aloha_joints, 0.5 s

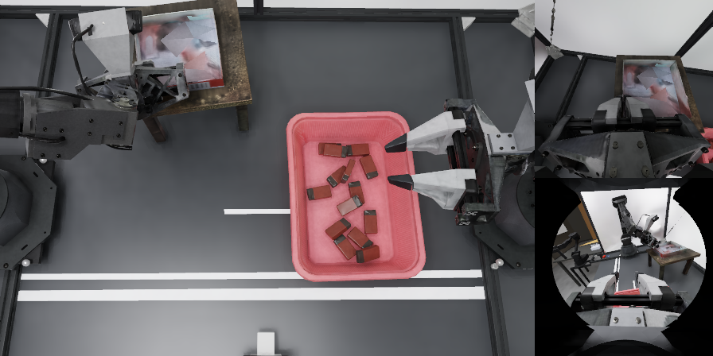R joints -2 -47 65 4 -7 6, 3 -161 282, 1 99 -14, 98 -4 -17, 37. L joints 9 -3 34 -129 -70 66, 200 199 161, 72 12 -68, 17 -99 0, 2. Camera -172 0 795, 29 -1 -96, 0 -100 1
[0.163, -0.052, 0.596, -2.251, -1.215, 1.152, 0.03, -0.030, -0.826, 1.127, 0.062, -0.121, 0.113, 0.64]

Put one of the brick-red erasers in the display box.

[0.157, -0.084, 0.550, -2.275, -1.265, 1.203, 0.00, -0.043, -0.685, 1.006, 0.053, 0.133, 0.380, 0.63]
